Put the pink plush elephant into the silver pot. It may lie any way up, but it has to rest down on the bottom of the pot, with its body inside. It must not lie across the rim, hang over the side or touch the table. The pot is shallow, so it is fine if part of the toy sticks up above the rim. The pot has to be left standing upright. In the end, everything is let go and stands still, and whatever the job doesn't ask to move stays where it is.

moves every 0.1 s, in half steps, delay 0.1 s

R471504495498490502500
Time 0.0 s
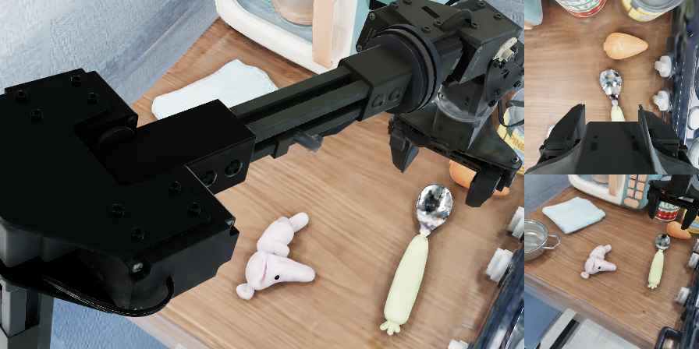C556 R537625329506600505417502555052

R437504494498480502500
R421506494496474502500
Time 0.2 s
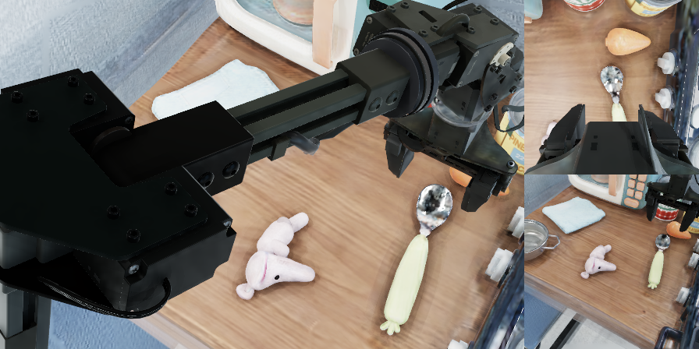C556 R533627326503600503415501552052

R448496503502482498500
R446496505502480498500
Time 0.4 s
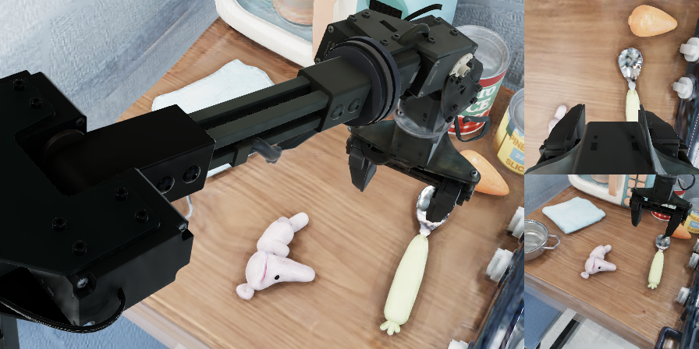C556 R527627327502600502411501546052

R434502498500476500500
R421504496498472500500
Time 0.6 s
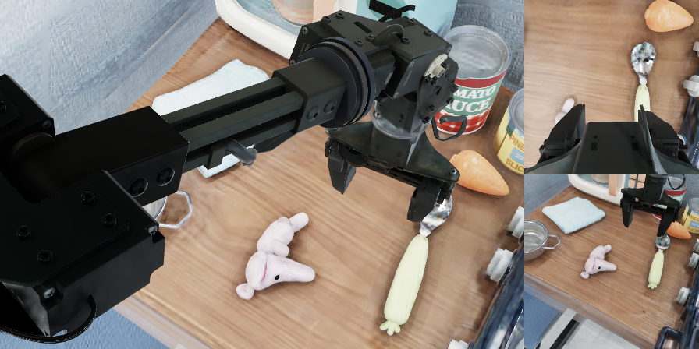C556 R521627325501600502408500540052

R448500501500480500500
R456502502502484498500
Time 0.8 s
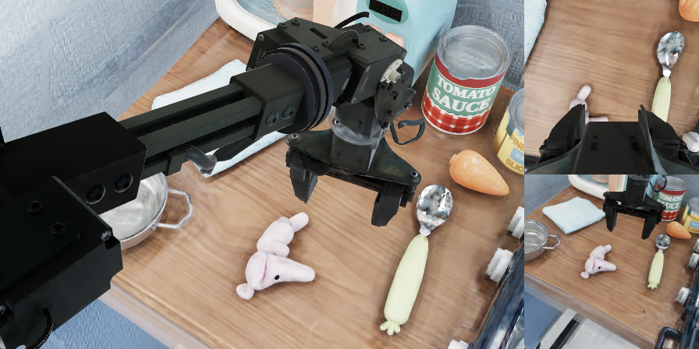C556 R516628325500600501406500533052

R454510498500484500500
R454512498500482500500
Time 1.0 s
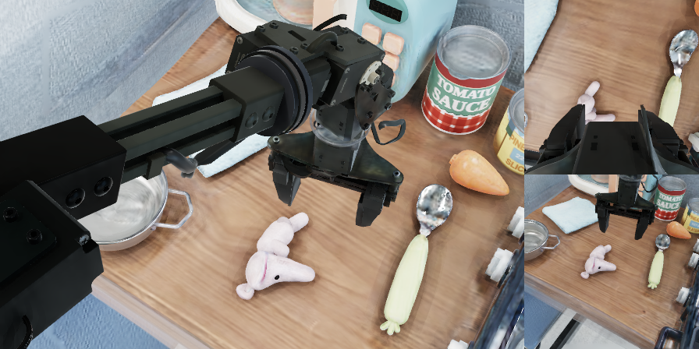C556 R512629324499600500405499530052

R462510502500484498500
R468506503500486498500
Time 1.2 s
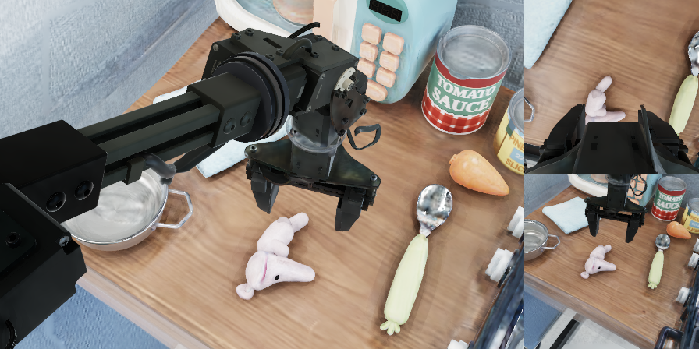C556 R509630324499600499403499526052

R474504503502488498500
R478504500502490498500
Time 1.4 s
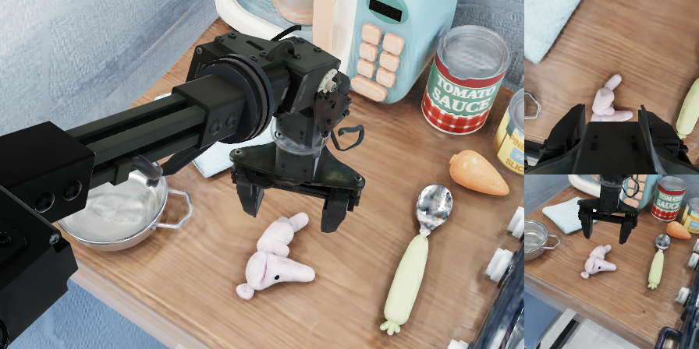C556 R506631324499600499403499523052

R482502502502492500500
R488506503502494498500
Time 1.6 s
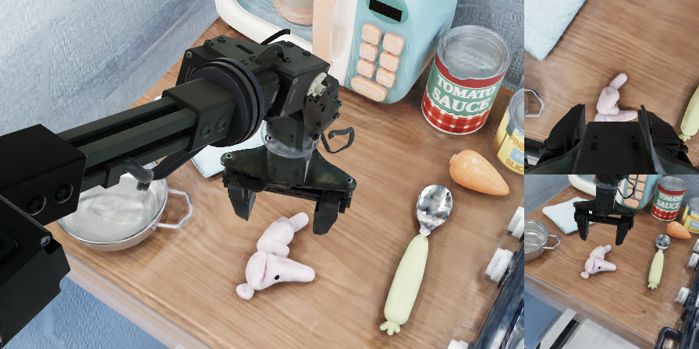C556 R505631324498600498402499521052

R492510503
R494514501
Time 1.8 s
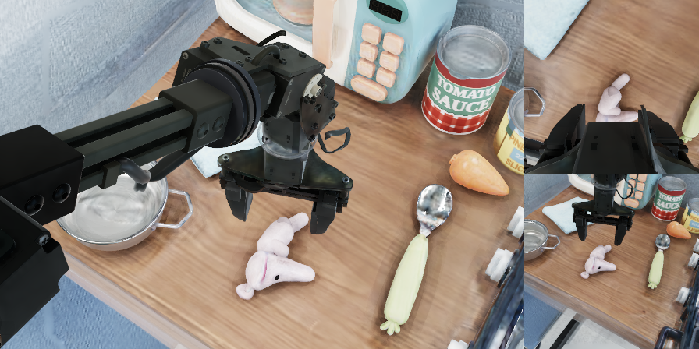C556 R505632324499600499402499520052

R494512501
R494506501
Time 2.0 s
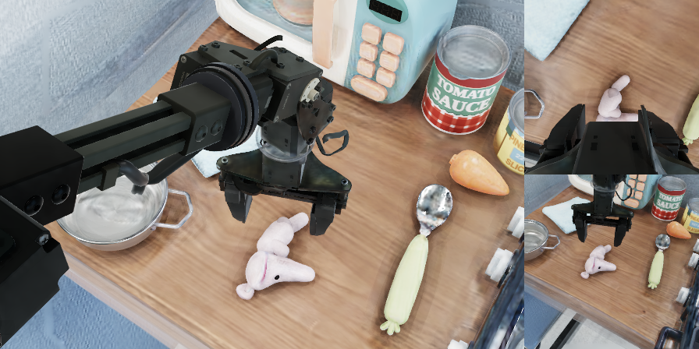C556 R505633324500600500402500520052

R494502503
R494500503
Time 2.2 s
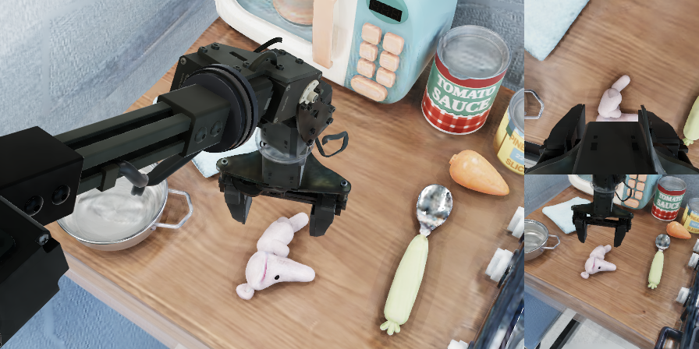C556 R505633324500600500402500520052

R494502503
R496500502
R496502500
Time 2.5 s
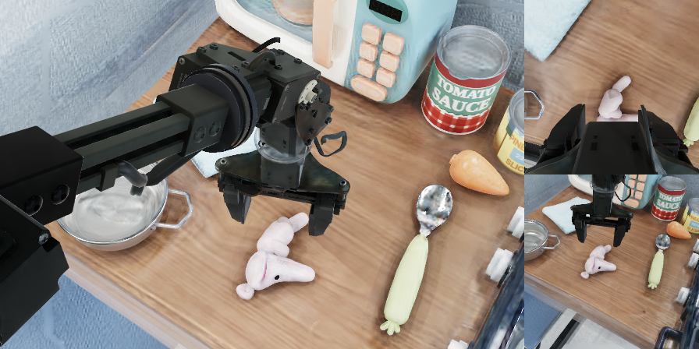C556 R505633324500600500402500519052

hold
hold
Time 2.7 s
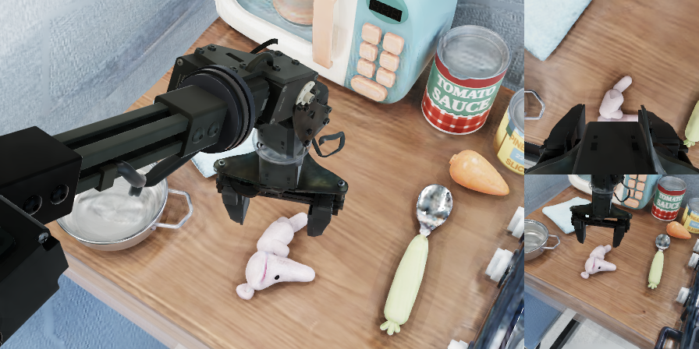C556 R504633324500600500402500519052

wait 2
R500514498
R504524496
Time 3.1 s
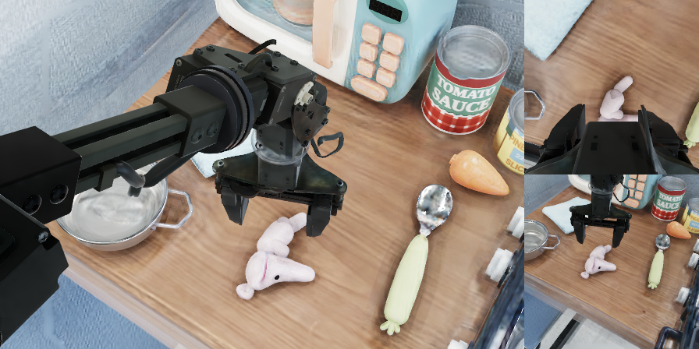C556 R505634324501600501402500519052

R501520494
R502518496
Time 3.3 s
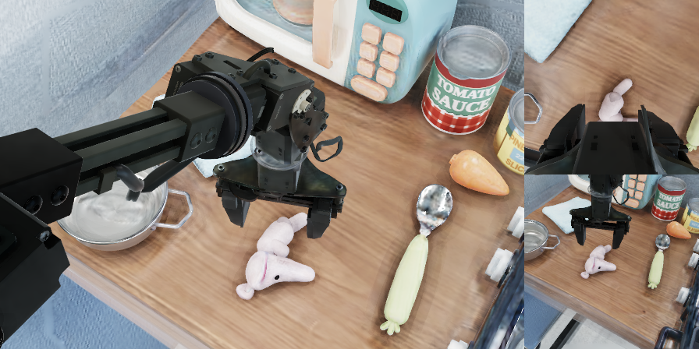C556 R505636324501600502402501519052

R502520498
R502520496
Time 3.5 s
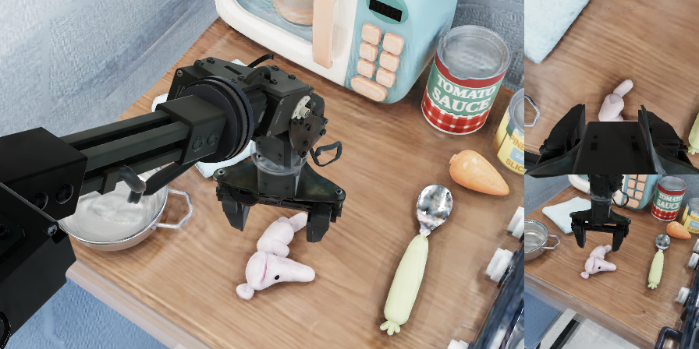C556 R505637324501600502402501519052

R500520496
R500518498
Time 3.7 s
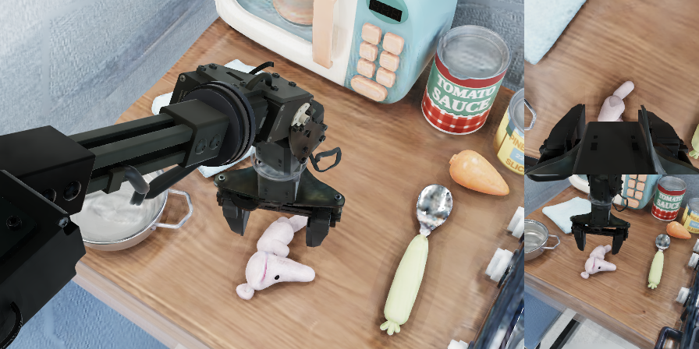C556 R505639324501600502402501519052

R500518498
R502514498
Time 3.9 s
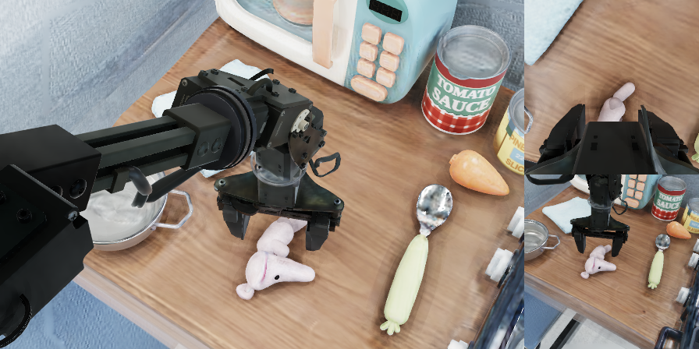C556 R505640324501600502402501519052

R502510496
R502506498
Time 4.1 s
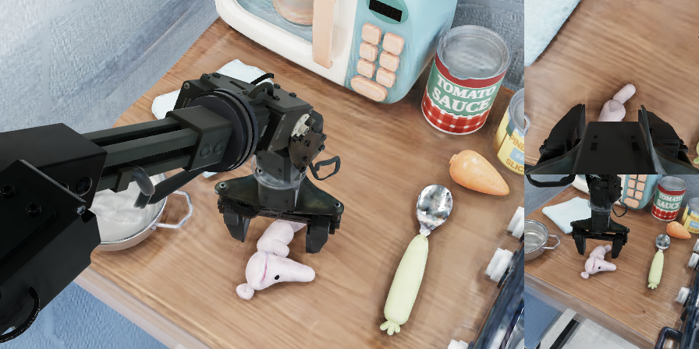C556 R505641324501600501402501519052

R500504498
hold
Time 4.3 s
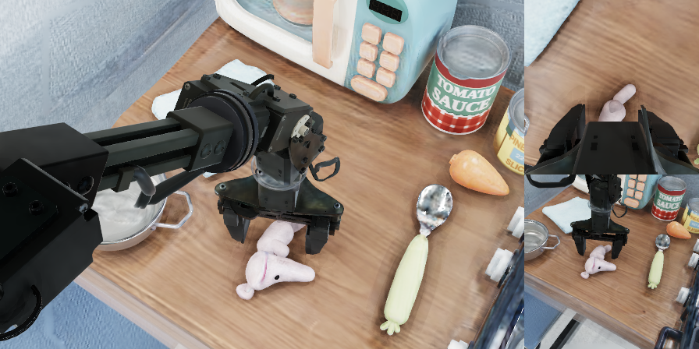C556 R505641324501600501402501519052

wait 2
R500502500500498502460
R502502500500500502460
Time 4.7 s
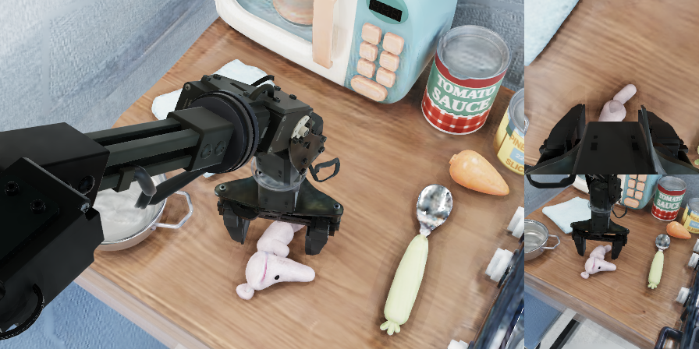C556 R505641324501600501402501518038

R500500500500500500474
R500500500500500500492
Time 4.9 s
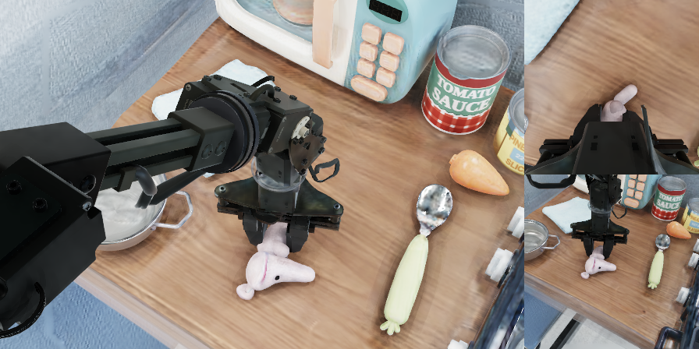C556 R505641324501600501402501517018

R500500502500500500493
R500500500500500500493
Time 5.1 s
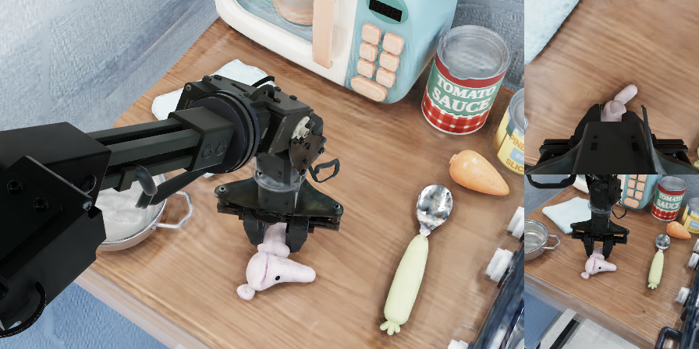C556 R504641323500600499402500517018

R500500500500502500493
R500458500500500500504
R500414500
R477408508502500500490
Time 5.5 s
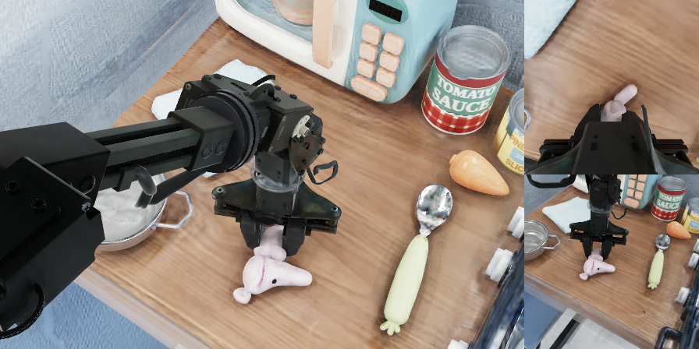C556 R503637322498600497402498517018

R454416523506500495490
R434454520502500498504
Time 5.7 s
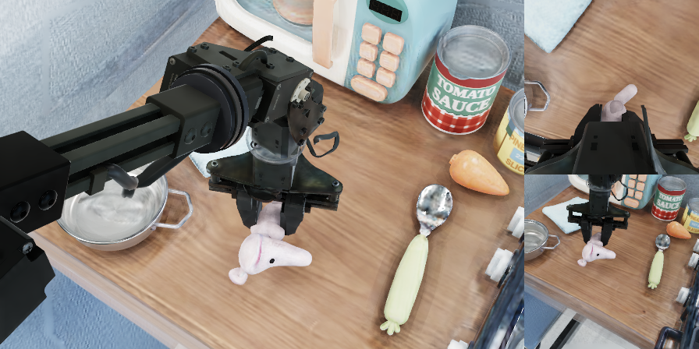C556 R500629324498600498402499519018

R424478525
R428490521
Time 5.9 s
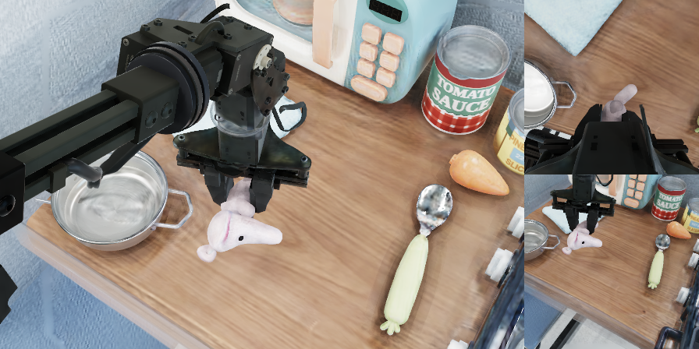C556 R494626327500600500402500520018

R426492519
R423496517
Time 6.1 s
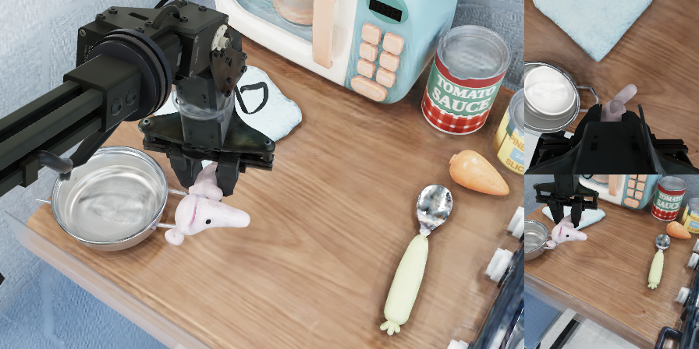C556 R488626330500600501402500520018

R425496515
R433502513
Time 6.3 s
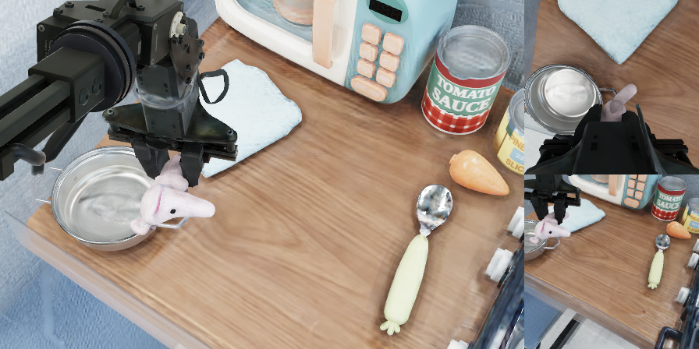C556 R480626332499600501402499519018

R443506510
R453508509
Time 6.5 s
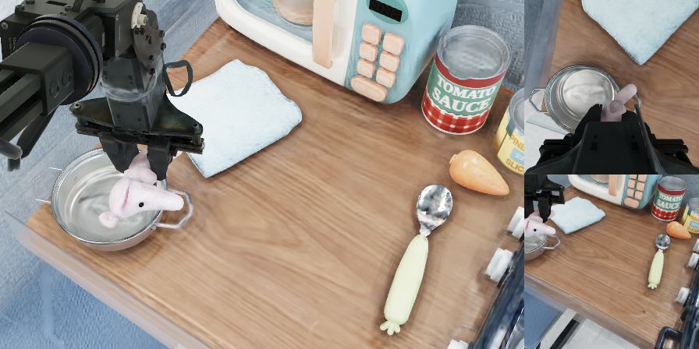C556 R475626333499600500402499519018

R462508506
R469506507
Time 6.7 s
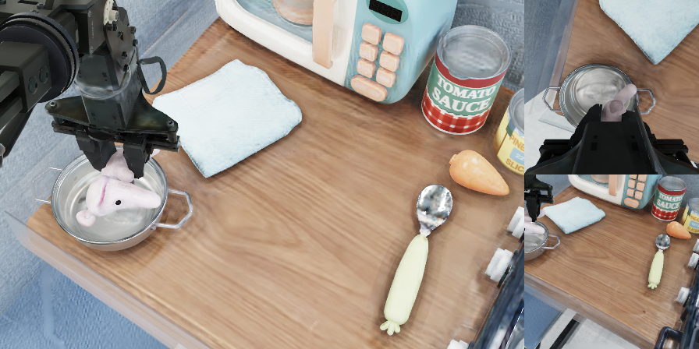C556 R471626333499600501402499518018

R476506506
R488510503
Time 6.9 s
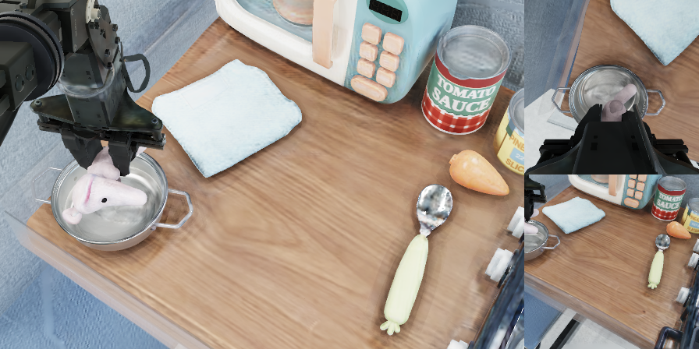C556 R469627334499600500402499518018

R496514500
R498516498
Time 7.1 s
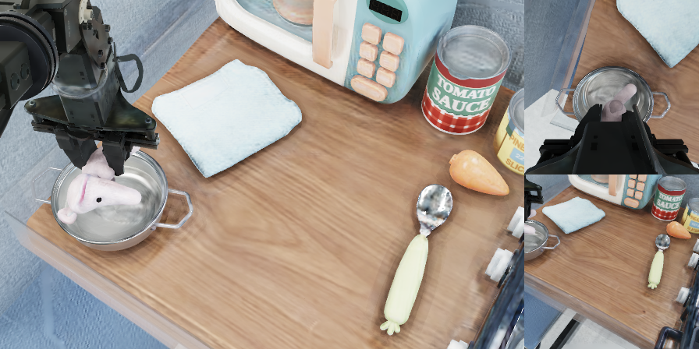C556 R468628334499600501401499517018

R498516498
R498516498
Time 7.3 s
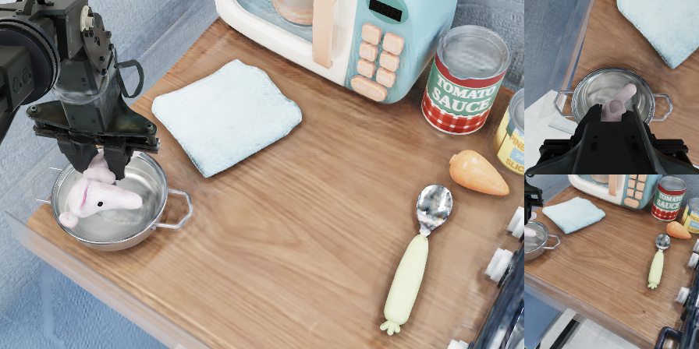C556 R468630334499600501401499517018

R500512498
R500506498
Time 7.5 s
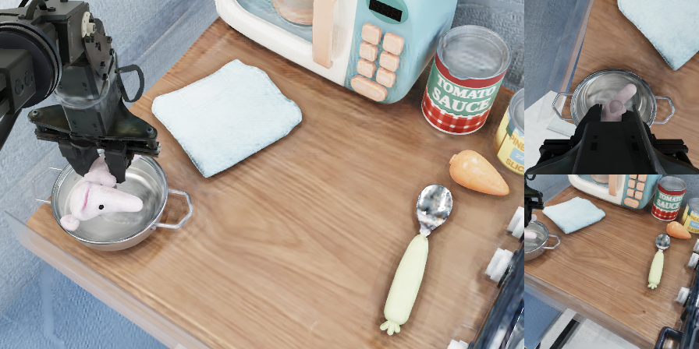C556 R468631334499600501401499517018

hold
hold
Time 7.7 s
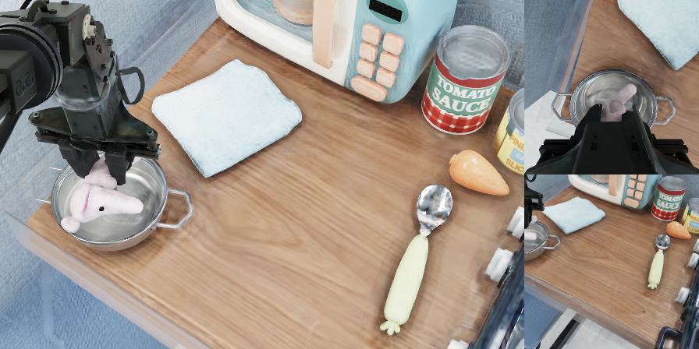C556 R468631334499600501401499517018

hold
R498508498
R493516495
R496524496
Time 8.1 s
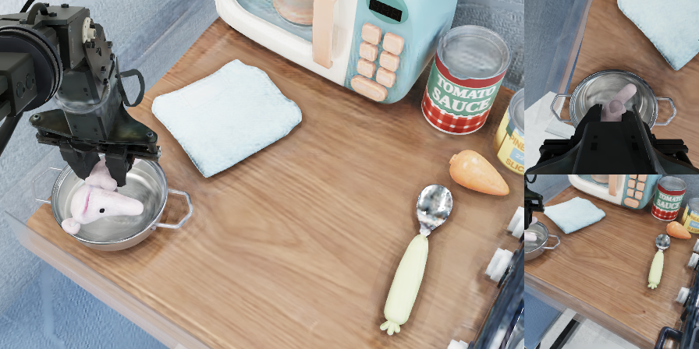C556 R468633334500600501402499518018

R498526498
R500524498
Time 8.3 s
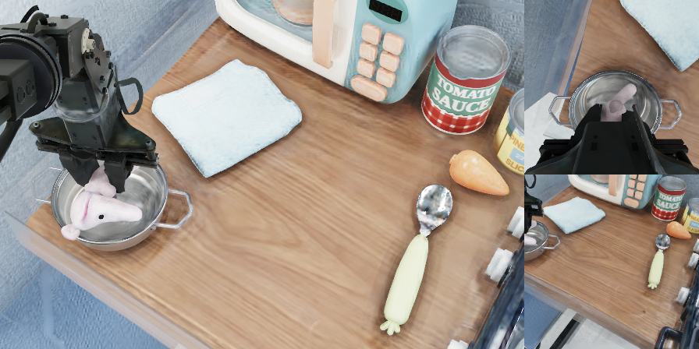C556 R468635334500600501402499517018

R500518498
R500516498
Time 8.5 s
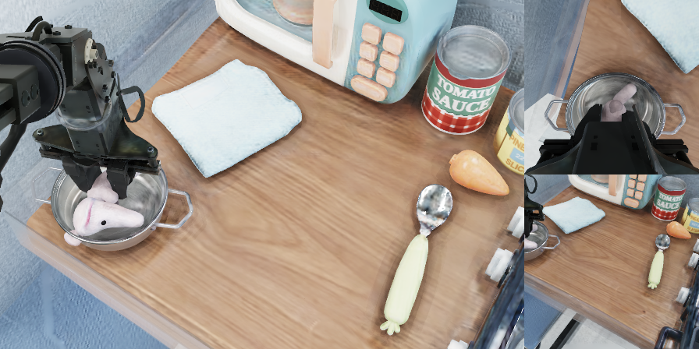C556 R468637334500600501402500518018

R500516498
R500516498
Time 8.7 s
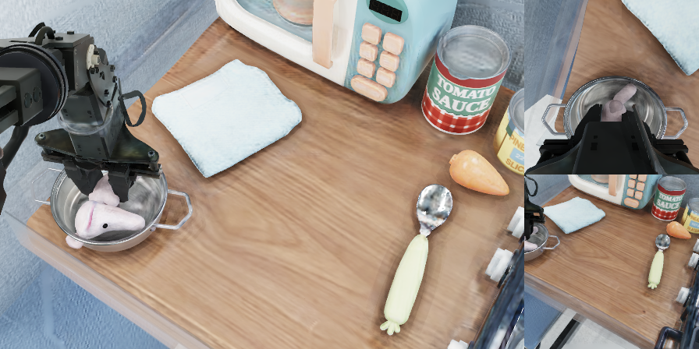C556 R468638334500600501402500518018

R500516498
R498510498
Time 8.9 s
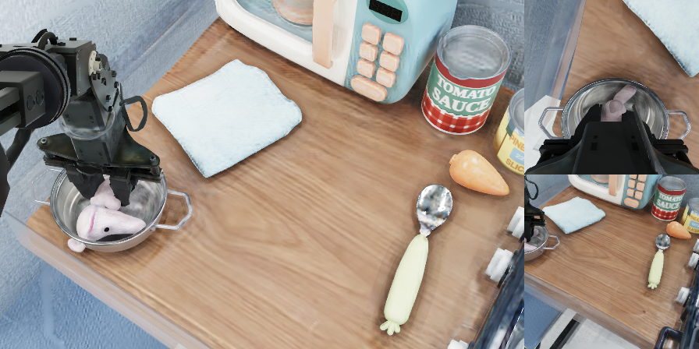C556 R468640334500600501402500518018

R498504498
hold
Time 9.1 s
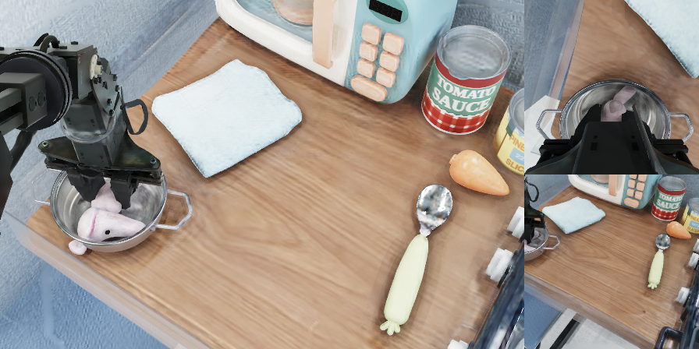C556 R468640334500600501402500517018

hold
hold
R500500498500500500519
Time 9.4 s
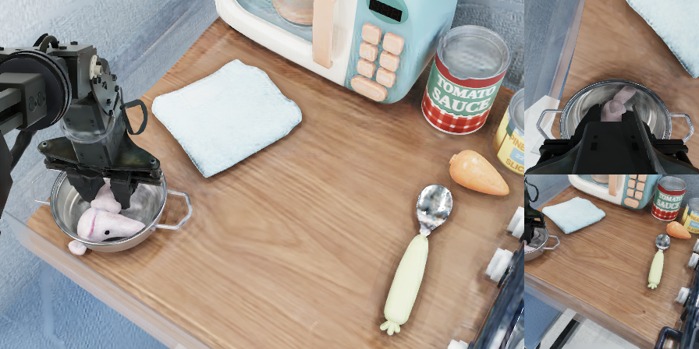C556 R468640334500600501402500517018

R500502498500500500519
R500500500500500500511
